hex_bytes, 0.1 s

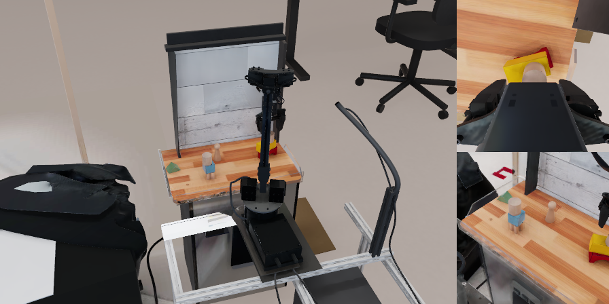R 130 728 1138, 0 100 -1, 91 1 41, 56. Camera 839, 0 59 81, 100 0 0

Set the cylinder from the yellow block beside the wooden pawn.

7FC803802800800800000
